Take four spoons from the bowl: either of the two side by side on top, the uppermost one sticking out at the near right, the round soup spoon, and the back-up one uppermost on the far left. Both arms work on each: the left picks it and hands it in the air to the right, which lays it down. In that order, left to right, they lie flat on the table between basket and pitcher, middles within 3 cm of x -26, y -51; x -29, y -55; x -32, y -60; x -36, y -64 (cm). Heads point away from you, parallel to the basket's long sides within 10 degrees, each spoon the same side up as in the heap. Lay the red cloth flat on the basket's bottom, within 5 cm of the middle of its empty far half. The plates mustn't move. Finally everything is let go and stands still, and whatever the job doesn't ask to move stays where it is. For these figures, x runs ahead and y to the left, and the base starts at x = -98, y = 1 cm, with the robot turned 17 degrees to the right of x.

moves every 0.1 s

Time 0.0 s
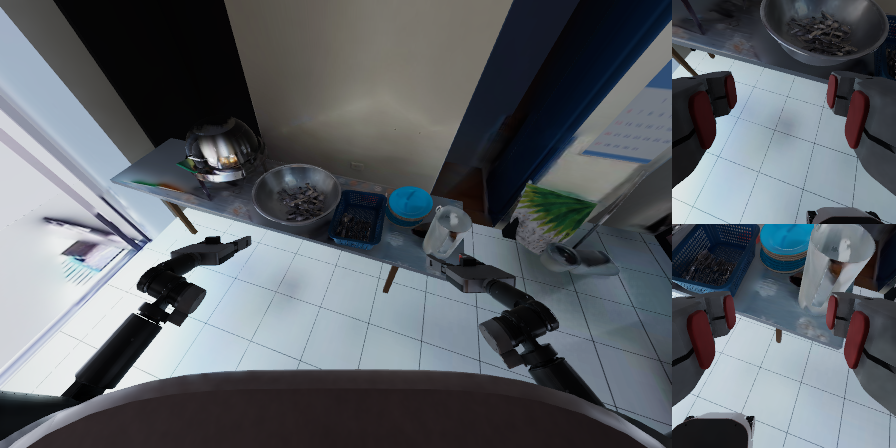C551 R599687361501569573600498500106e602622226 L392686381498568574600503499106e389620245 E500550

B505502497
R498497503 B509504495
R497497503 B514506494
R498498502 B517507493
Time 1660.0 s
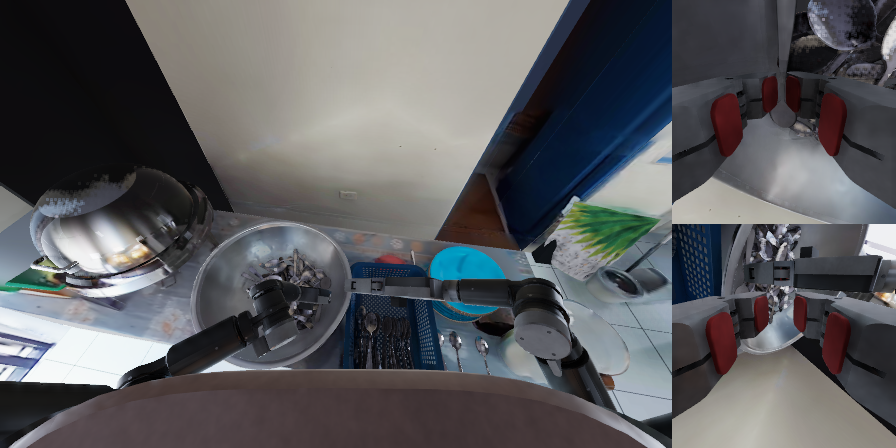C551 R511662319428562531432429481031e603627236 L485713331523592533404517521021e420621254 E500550

L501503501
R500501500500500500505
L500502501
L500502501
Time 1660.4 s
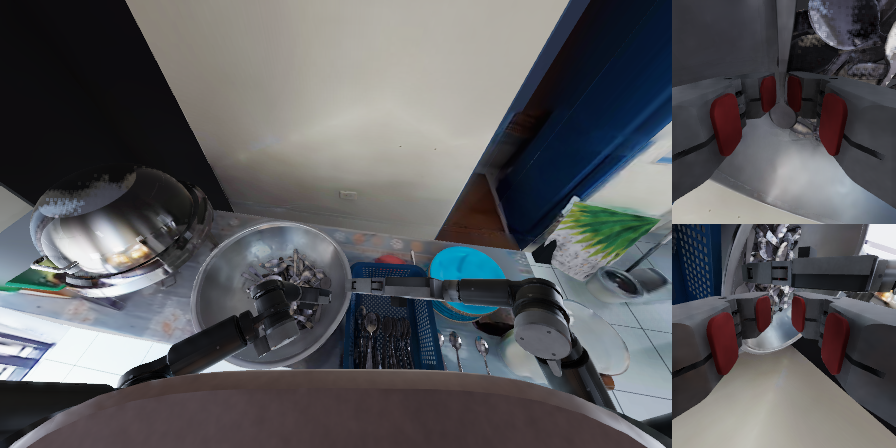C551 R511662319428562531432429481030e603627236 L485714332523592533404517521022e420620254 E500550

L500502501501499500500
R500500500500500500505 L501503501
L501502500
L500502500
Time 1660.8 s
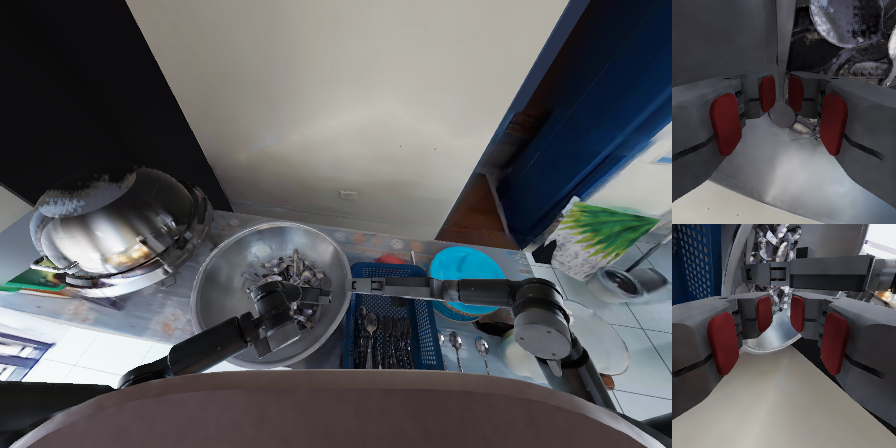C551 R511662319428562531432429481031e603627236 L485714332523591534403517520021e420620254 E500550

R500500500500500500506 L501502500
L501502501
L501503501500500500505
R500500500500500500505 L500503500
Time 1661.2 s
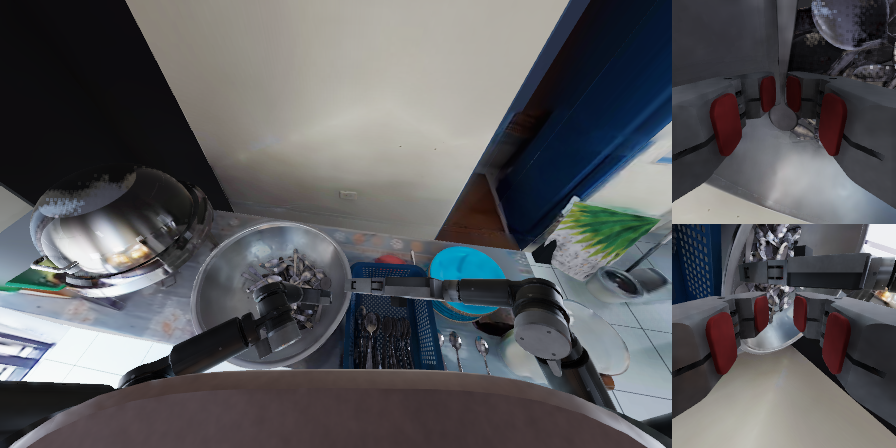C551 R511662319428562531432429481034e603627236 L486715332523591534403517520020e420620254 E500550

L500502500
L500503501
L501503501
L500502501
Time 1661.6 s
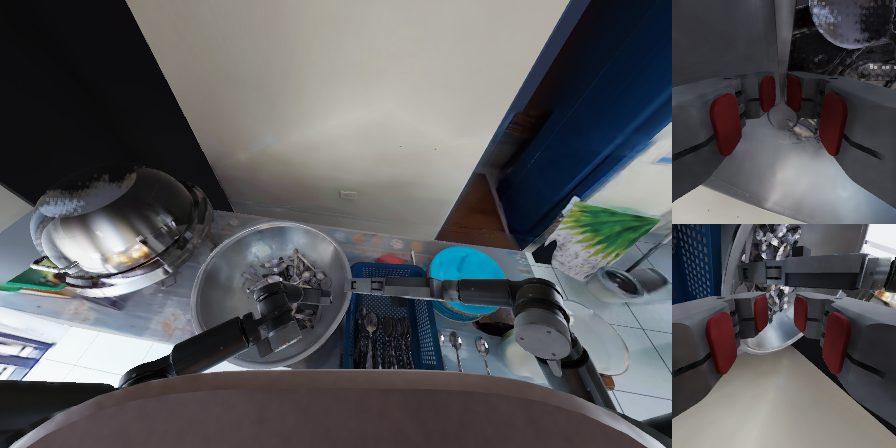C551 R511662319428562531432429481033e603627236 L486716333523591534403516520020e420620254 E500550

L500502501
L500500500
R500500500500500500507 L500500500
hold
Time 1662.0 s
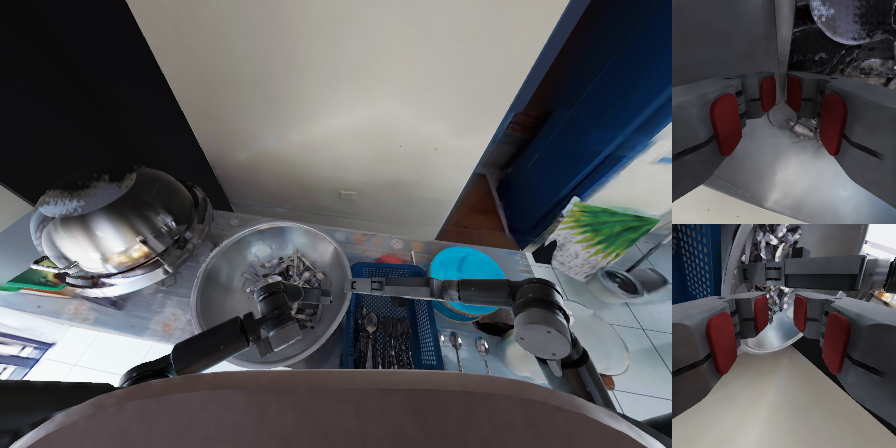C551 R511662319428562531432429481034e603627236 L486716333523591534403517520020e420620255 E500550

hold
R500500500500500500505
hold
hold
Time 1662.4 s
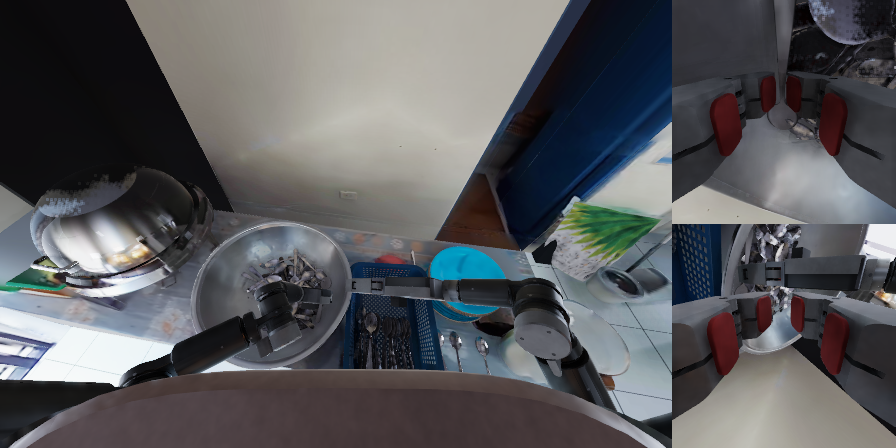C551 R511662319428562531432429481030e603627236 L486716333523591534403516520020e421620255 E500550

hold
hold
hold
hold
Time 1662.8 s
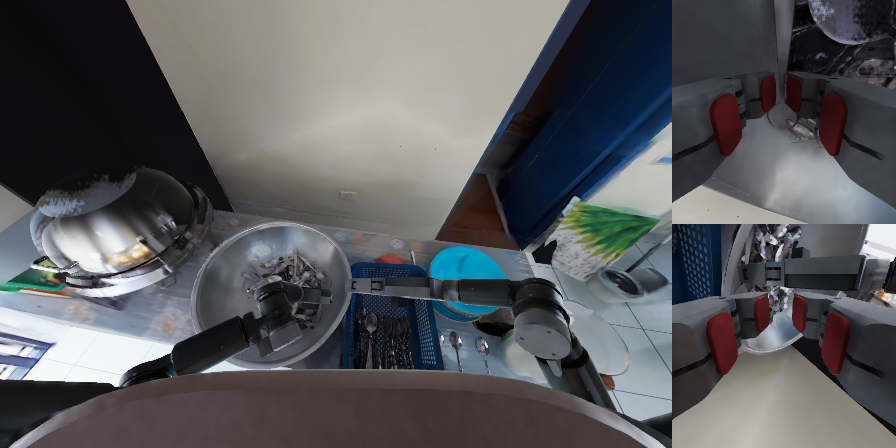C551 R511662319428562531432429481031e603627236 L486716333523591534403516520020e421620255 E500550

hold
hold
hold
R500500500500500500507
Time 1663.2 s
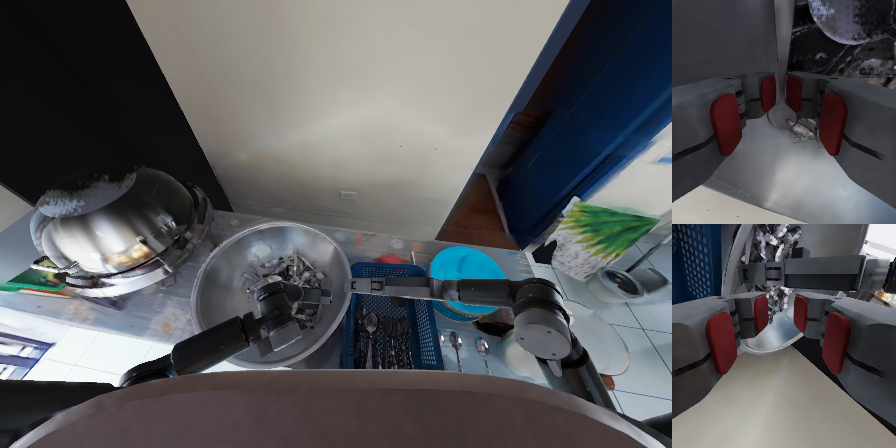C551 R511662319428562531432429481034e603627236 L486716333523591534403516520020e421620255 E500550

hold
hold
R500500500500500500505
hold
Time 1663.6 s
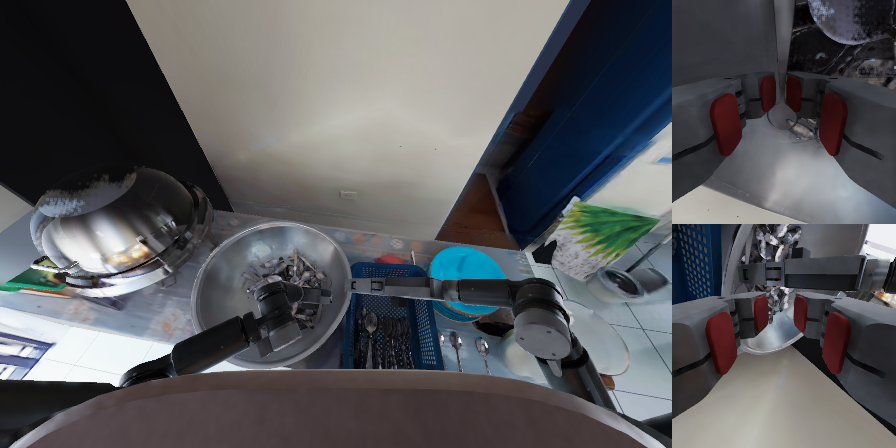C551 R511662319428562531432429481034e603627236 L486716333523591534403516520020e421620255 E500550

hold
hold
hold
hold
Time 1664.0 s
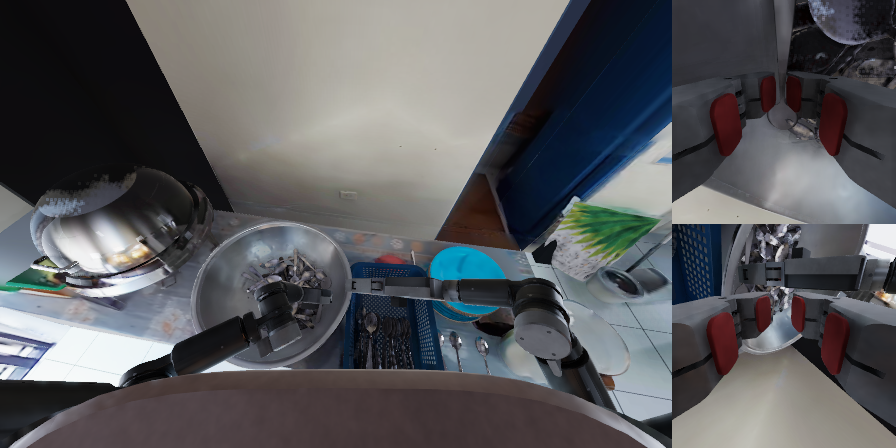C551 R511662319428562531432429481030e603627236 L486716333523591534403516520020e421620255 E500550

hold
R500501500500500500505
hold
hold
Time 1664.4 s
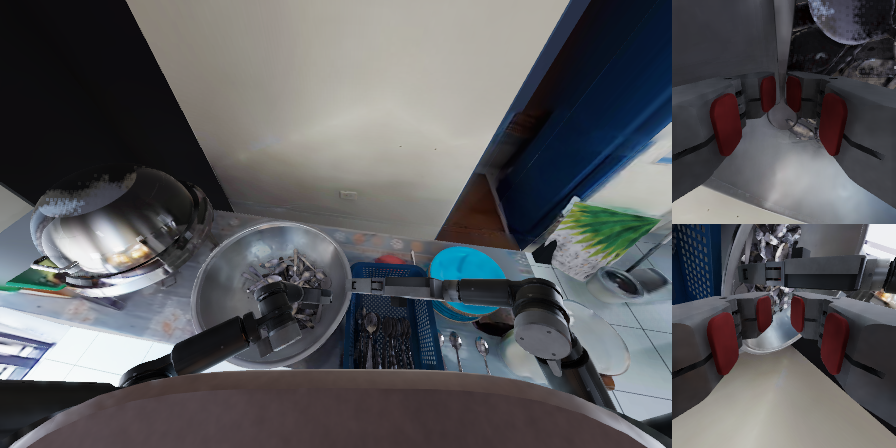C551 R511662319428562531432429481027e603627236 L486716333523591534403516520020e421620255 E500550

R500500500500500500506
hold
hold
hold
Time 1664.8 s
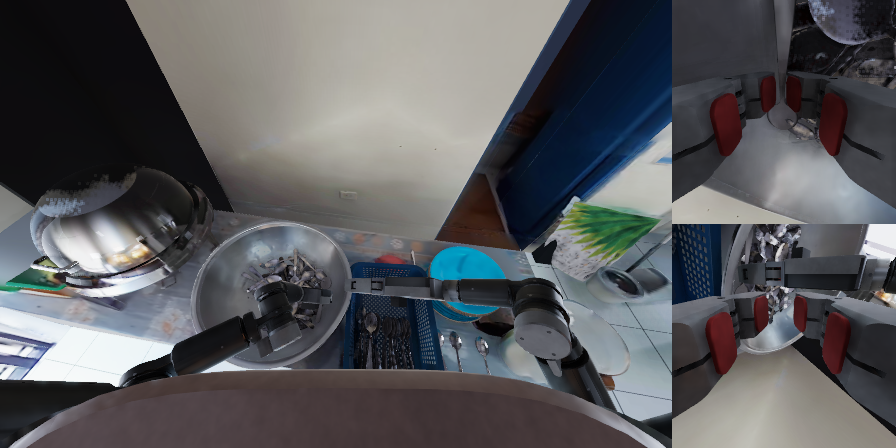C551 R511662319428562531432429481035e603627236 L486716333523591534403516520020e421620255 E500550

hold
hold
hold
hold
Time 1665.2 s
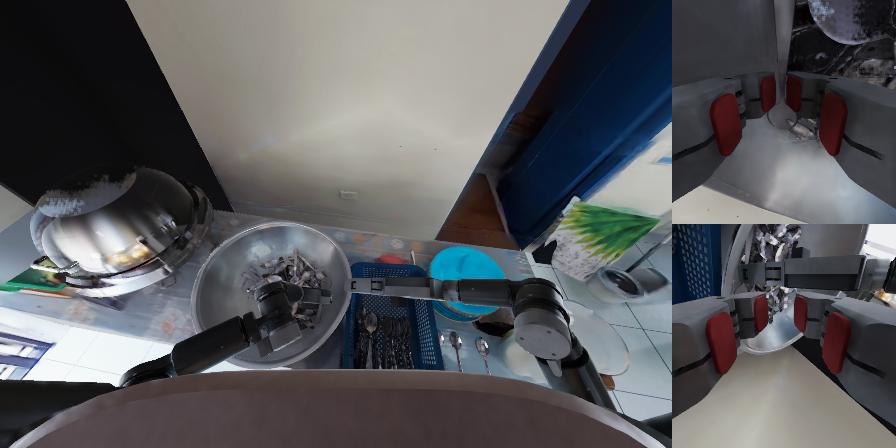C551 R511662319428562531432429481035e603627236 L486716333523591534403516520020e421620255 E500550

hold
hold
hold
hold
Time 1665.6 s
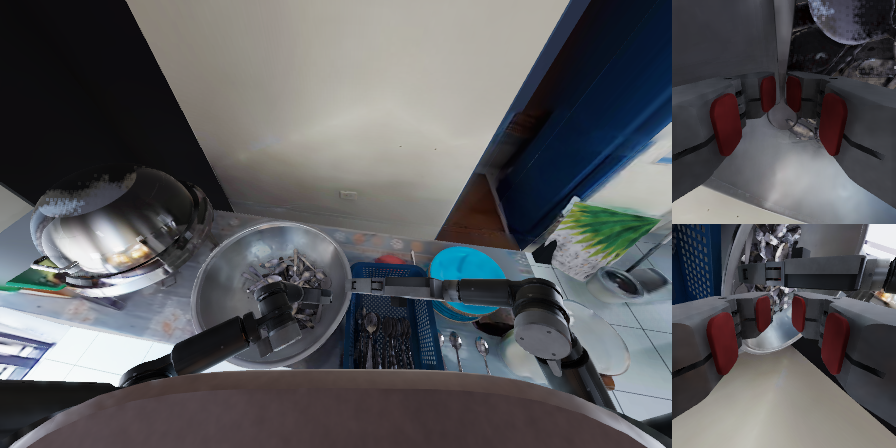C551 R511662319428562531432429481030e603627236 L486716333523591534403516520020e420620255 E500550

L500499500
L501499500499500498500
L503500500497501496500
L501501500497501496500
